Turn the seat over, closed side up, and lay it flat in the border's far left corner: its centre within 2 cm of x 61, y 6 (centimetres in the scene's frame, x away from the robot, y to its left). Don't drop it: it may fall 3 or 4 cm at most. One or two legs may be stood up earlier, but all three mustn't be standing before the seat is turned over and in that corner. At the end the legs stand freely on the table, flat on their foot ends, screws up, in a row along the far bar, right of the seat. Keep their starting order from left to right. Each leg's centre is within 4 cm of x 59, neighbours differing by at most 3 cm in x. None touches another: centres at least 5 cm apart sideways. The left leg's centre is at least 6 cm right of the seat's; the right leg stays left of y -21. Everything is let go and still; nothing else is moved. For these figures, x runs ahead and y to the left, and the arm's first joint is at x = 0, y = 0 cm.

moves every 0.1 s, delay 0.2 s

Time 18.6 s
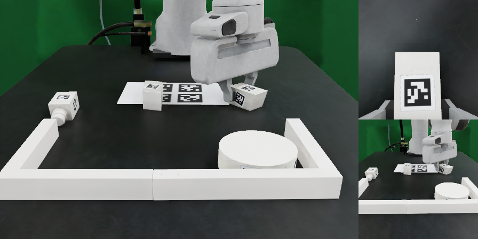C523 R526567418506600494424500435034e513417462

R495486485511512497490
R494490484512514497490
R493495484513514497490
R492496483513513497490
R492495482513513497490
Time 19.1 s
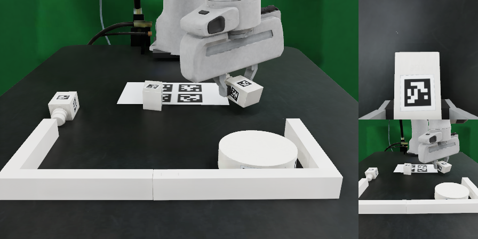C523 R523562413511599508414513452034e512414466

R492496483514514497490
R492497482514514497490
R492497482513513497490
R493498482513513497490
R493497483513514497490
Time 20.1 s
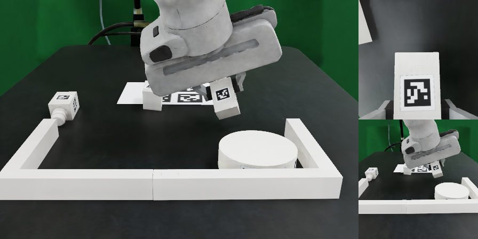C523 R516557396535584541407534511034e506424454

R493497481513513497490
R492498481513514497490
R492499481513514496490
R491499482513514496490
R492499481514514497490
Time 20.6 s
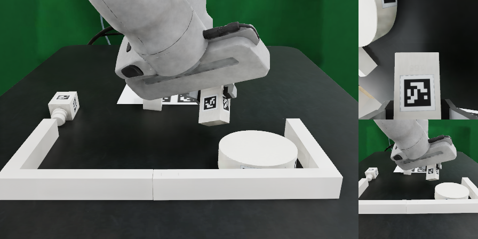C523 R513556388550573548414533539034e501432446

R492499481513514497490
R492499481513514497490
R492500481513514497490
R492500482513513497490
R492501481513514497490
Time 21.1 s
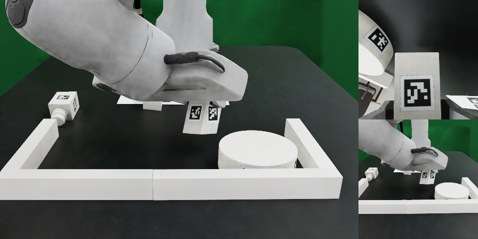C523 R508554379568556547432524569034e494444439

R492501482513514497490
R495501488508508498490
R496501490506506498490
R498501490507507499490
R495502489508509498490
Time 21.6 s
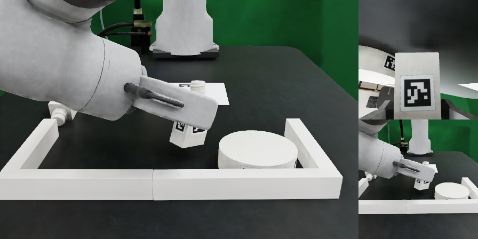C523 R505554371580543542449512585034e487454436

R494503493506506498490
R497502494504504499490
R498503494504504500490
R497504493505505499490
R496506494505505498490
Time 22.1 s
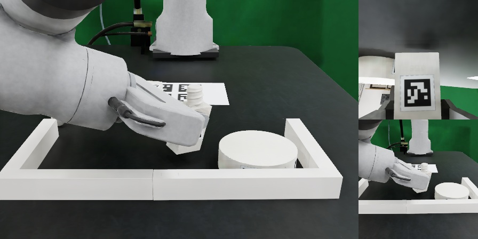C523 R504554367585538537458505591034e484458435

R496504495503504499490
R498502497
hold
hold
R500502500
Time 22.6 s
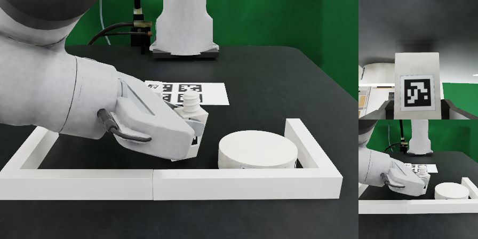C523 R502555365588535534464501593034e483461434

R500502500
hold
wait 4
R500504500
R500507500
R500508500
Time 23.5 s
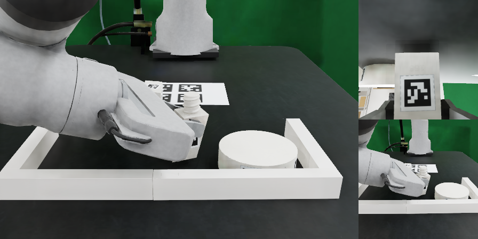C523 R503556365588535533464500593034e483462434

R499505500
R499501500500500500516
R500500500500499500516
R499499499500499500515
R497499498
